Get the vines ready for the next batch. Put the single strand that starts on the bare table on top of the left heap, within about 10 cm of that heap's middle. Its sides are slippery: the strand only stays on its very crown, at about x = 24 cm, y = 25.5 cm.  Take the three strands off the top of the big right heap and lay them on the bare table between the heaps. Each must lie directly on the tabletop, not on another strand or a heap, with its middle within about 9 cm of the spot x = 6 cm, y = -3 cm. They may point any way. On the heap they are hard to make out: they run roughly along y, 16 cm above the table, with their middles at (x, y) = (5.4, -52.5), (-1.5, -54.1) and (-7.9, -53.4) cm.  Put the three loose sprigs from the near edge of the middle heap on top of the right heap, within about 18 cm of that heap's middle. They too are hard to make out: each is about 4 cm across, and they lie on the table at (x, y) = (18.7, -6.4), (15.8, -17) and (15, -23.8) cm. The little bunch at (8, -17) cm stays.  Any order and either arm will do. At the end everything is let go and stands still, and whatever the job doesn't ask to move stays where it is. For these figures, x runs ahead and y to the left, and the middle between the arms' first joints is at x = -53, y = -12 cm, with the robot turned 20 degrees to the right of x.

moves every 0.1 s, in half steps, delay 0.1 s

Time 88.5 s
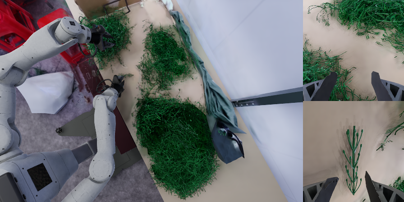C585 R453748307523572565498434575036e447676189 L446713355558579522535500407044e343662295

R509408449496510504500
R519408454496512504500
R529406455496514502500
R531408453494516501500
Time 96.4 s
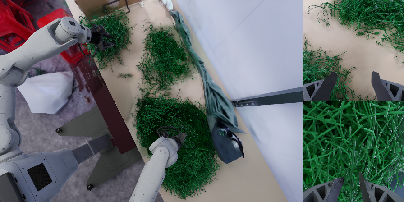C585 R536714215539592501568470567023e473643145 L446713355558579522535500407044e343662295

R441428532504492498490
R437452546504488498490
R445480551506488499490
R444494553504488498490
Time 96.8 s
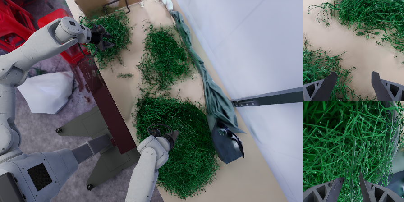C585 R524705222540592507563468570023e472638144 L446713355558579522535500407044e343662295

R444494553504488498490
R446496555504488498490
R446496553504488498490
R444498553504486498490
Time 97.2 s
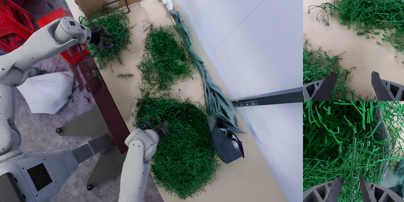C585 R515705232540591511558465574023e472637147 L446713355558579522535500407044e343662295

R444498553504486498490
R444498553504488498490
R444498553504488498490
R445498551504488500490
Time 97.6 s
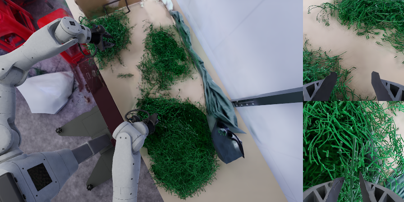C585 R503704244540590518550462578023e471637153 L446713355558579522535500407044e343662295

R445498551504488500490
R446500553504488498490
R446502553504488498490
R447504551504488498490
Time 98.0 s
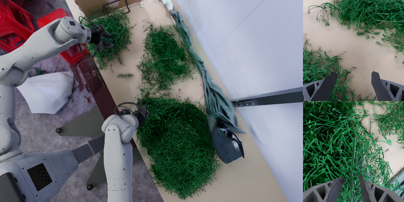C585 R493704253539589523544460580023e470638159 L446713355558579522535500407044e343662295

R447508551506486499490
R446512553506486499490
R449514551504488498490
R451518551504486498490
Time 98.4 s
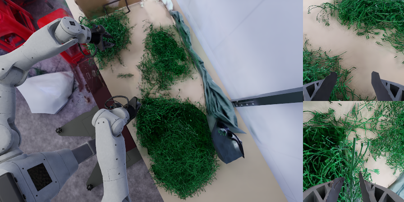C585 R482706263538588530536457583023e468640165 L446713355558579522535500407044e343662295

R455524552504486500490
R455526550504486500490
R457530548504488498490
R459538548504488498490
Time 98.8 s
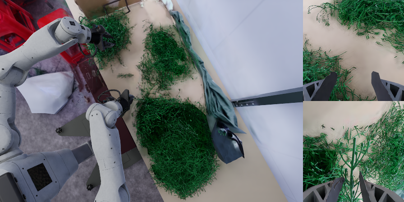C585 R472712275535586537526453584023e464644174 L446713355558579522535500407044e343662295

R459542546504486498490
R466546543504486498490
R468550541504486500490
R470554537504488500490
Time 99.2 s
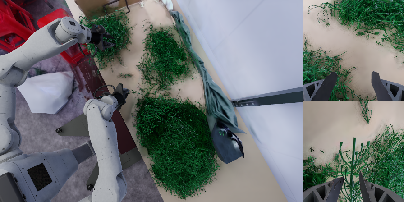C585 R464721285532584543517450585023e461651180 L446713355558579522535500407044e343662295

R472556535504488498490
R474560536502488498490
R477560534502488500490e476552522
R479562532504490500490e476554518
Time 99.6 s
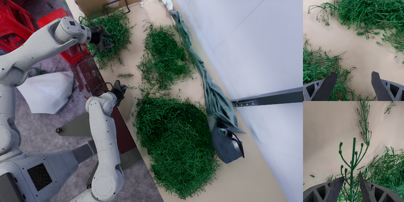C585 R460731291530583548509448585023e457658184 L446713355558579522535500407044e343662295

R479566530504490500490
R481560526502490498490
R492538515
R493530513500496500490
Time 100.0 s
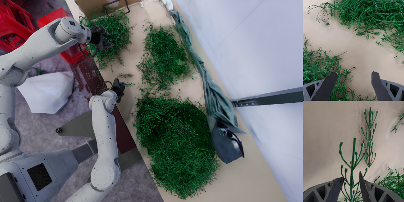C585 R456743298527581552503446584023e452667188 L446713355558579522535500407044e343662295

R492530515502494500490
R491532513502494500490
R495526510
R495520508500496500490
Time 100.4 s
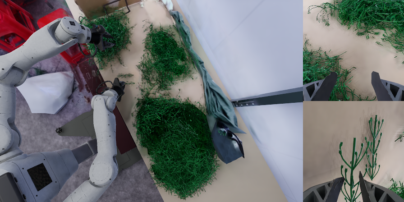C585 R455749300525581554500445583023e449670190 L446713355558579522535500407044e343662295

R495516508
R497512506502498500490
R495512506e492518499
R497512506500498500490
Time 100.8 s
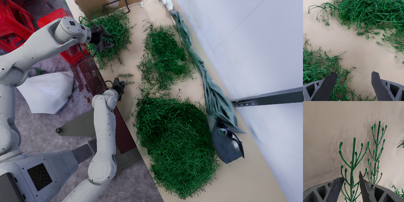C585 R454752302524580555498444583023e447672191 L446713355558579522535500407044e343662295

R493512505
R495508506502498500490
R498504504
hold
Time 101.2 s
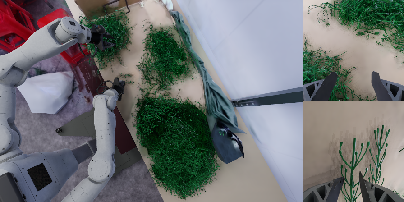C585 R454753303523580555497444583023e446674191 L446713355558579522535500407044e343662295

hold
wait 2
R500500500500500500515
R500498500500500500515
R498498500500500500511
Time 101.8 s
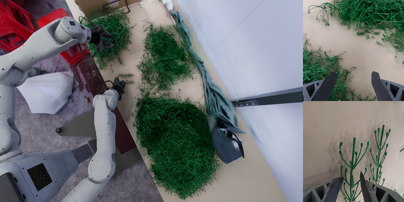C585 R454753303523580555497444583030e446674191 L446713355558579522535500407044e343662295

hold
hold
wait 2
R495478485
R491458471
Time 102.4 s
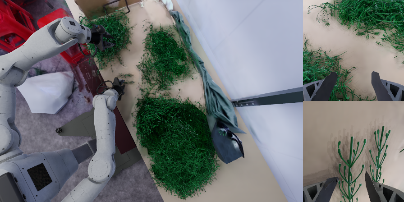C585 R453752301524580555498444583036e448672190 L446713355558579522535500407044e343662295

R496430463498500500500
R502412456498504502500
R526402462498508500500
R540408466496508500500
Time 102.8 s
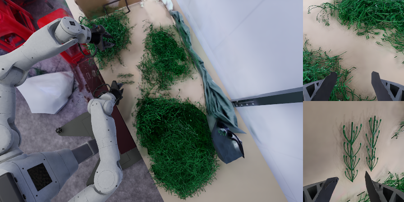C585 R455736292525582552501446584036e457664183 L446713355558579522535500407044e343662295

R547408469496510502500e529458471
R550408467496512502500e525460472
R554416465496514502500
R560422460496514502500
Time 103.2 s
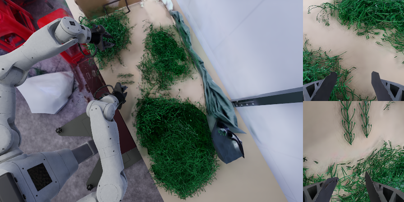C585 R464721285528584546508450586036e462656177 L446713355558579522535500407044e343662295

R558442460496512502500
R554458463496508500500
R548468465496508500500
R552472463496510502500
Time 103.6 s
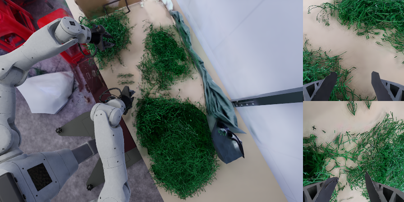C585 R478709276532586540516454587036e466649171 L446713355558579522535500407044e343662295

R552476463496508502500
R556480461496508502500
R556484459496510502500
R558488460496510500500
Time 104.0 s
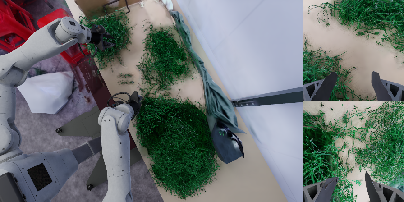C585 R489705267533588535523457587036e468646165 L446713355558579522535500407044e343662295

R556490459496508500500
R558494458496508502500
R558498458496510502500
R558498458496510502500
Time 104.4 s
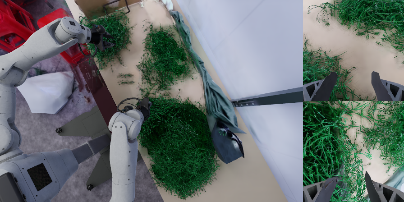C585 R499704260535589531527459587036e470645161 L446713355558579522535500407044e343662295

R556500457496508502500
R561502456496510502500
R559504456496510502500
R559502456496508502500
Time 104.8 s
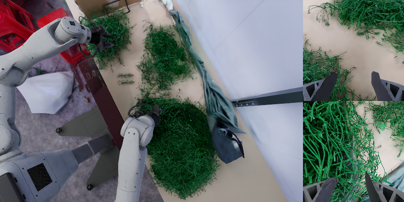C585 R511704251536590526533462586036e471644157 L446713355558579522535500407044e343662295

R559502456496508502500
R558502458496510500500
R556502457496510500500
R559502456496508502500
